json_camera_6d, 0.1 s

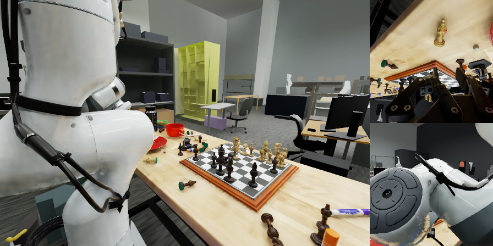R -164 87 716, 68 72 15, 3 -24 97, 38. Camera 370, 0 -97 -25
{"arm": {"position": [-0.164, 0.087, 0.716], "rotation": [-0.736, 0.653, 0.181, 0.030, -0.236, 0.971], "gripper": 0.038}}

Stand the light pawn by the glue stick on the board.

{"arm": {"position": [-0.184, 0.108, 0.711], "rotation": [-0.752, 0.634, 0.183, 0.030, -0.244, 0.969], "gripper": 0.038}}
